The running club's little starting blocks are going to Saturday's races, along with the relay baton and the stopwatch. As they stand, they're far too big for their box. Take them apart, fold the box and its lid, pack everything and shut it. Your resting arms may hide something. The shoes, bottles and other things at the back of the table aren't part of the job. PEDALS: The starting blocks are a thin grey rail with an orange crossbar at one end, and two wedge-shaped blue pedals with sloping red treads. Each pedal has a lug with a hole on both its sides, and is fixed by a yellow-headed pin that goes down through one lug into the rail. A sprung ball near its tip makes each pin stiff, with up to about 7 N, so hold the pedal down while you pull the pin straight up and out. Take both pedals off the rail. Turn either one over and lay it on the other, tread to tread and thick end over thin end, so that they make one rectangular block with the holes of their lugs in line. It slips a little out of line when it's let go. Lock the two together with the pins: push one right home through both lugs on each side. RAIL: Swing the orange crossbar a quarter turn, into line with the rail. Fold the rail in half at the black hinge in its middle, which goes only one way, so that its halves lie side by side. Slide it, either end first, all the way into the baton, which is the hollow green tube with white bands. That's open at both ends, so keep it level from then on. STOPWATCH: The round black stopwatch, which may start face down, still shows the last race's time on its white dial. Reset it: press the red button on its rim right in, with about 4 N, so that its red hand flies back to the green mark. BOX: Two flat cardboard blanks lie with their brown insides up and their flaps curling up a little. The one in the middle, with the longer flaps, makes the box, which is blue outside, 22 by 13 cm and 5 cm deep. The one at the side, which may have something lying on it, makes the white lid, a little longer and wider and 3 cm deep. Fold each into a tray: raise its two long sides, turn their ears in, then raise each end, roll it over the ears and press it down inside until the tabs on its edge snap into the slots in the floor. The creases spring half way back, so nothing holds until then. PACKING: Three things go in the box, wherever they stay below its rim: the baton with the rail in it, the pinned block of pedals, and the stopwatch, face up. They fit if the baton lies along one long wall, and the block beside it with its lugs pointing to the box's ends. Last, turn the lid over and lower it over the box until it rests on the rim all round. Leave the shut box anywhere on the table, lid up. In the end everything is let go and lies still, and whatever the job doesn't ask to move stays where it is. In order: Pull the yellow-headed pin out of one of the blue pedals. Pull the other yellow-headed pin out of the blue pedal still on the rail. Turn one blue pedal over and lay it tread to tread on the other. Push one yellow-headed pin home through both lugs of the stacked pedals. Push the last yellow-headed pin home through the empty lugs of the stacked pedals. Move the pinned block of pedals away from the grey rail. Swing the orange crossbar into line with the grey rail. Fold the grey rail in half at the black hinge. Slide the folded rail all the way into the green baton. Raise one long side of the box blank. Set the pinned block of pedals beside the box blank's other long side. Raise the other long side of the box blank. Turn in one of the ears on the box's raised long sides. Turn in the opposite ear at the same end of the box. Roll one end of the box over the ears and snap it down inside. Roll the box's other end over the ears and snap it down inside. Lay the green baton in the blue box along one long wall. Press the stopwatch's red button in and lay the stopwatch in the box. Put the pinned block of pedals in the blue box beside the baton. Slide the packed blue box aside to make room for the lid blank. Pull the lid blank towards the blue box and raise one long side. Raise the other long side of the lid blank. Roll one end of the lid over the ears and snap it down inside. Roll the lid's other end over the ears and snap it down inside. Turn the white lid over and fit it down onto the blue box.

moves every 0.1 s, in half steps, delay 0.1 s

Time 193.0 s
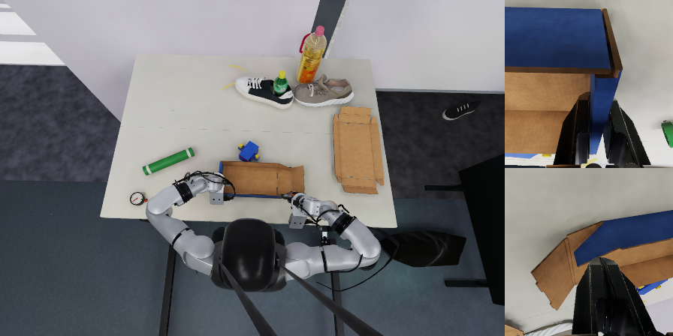C571 R541734300477592532403474505000e586680256 L478747322502594534400499508009e440692283

R492542514
R492526543
R500514562
R502506570
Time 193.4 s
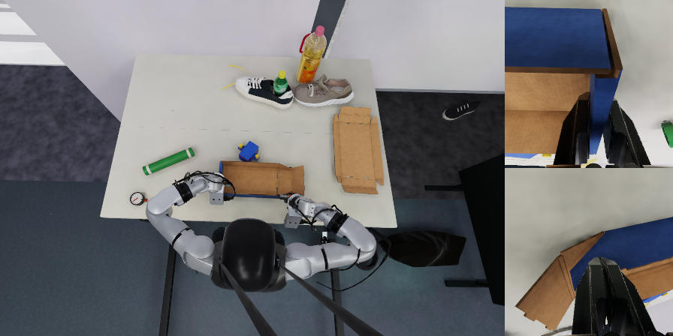C571 R539740304476591534404473505000e586686259 L478747322502594534400499508009e440692283

R506504570
R511482561
R521458553
R520458557
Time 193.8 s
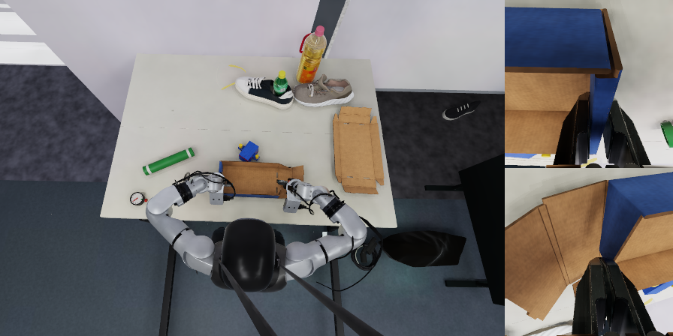C571 R540738317478591535404474506000e582690268 L478747322502594534400499508009e440691283

R517470564
R518482563
R516492566
R516500573
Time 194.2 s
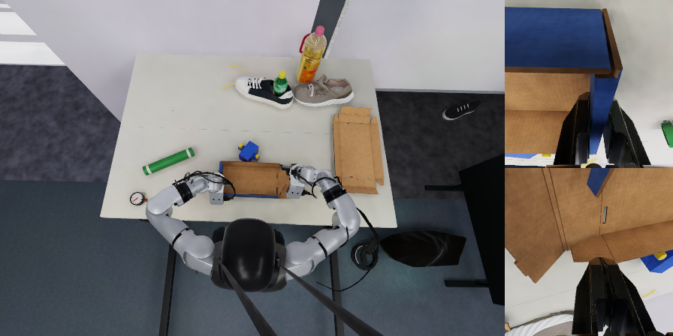C571 R542732329478591534404474506000e577689276 L478747322502594533400499508009e440691283

R516502573
R522512551
R515524527
R509536512
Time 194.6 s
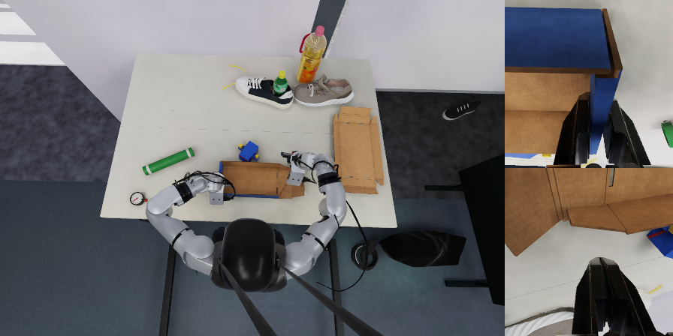C571 R543734340478592533404474507000e569689284 L478747322502594533400499508009e440692283

R498542508
R492534486
R486518464
R475498442
